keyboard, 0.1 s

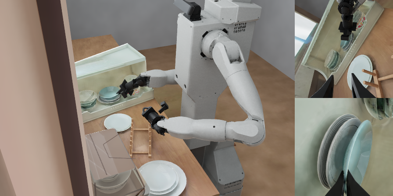R -197 1230 1861, -78 60 17, -59 -80 15, 4. L -8 1096 1481, -39 18 90, 55 84 7, 26. Camera 1299, 0 56 83, 100 0 0

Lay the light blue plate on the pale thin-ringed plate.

R> a1 r2 w1 z15 L> x1
